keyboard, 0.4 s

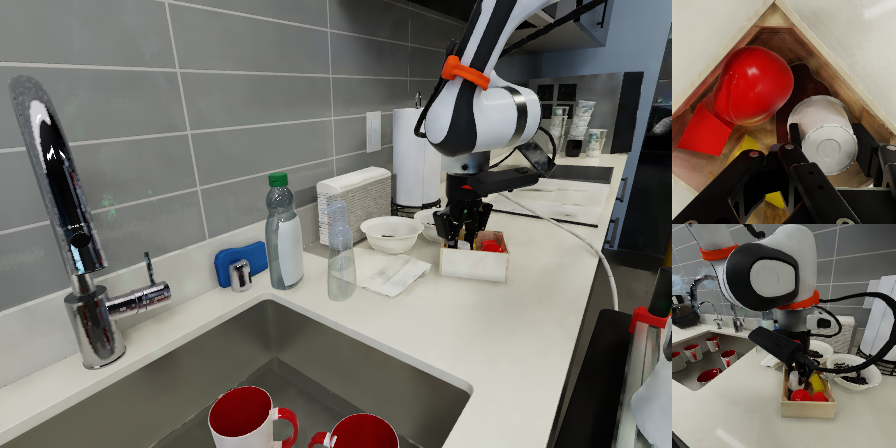R 249 303 680, 0 100 0, -90 0 -43, 42. Camera 352, -1 33 94, 100 4 0

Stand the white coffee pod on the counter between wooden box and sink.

> d1 r30 w1 x18
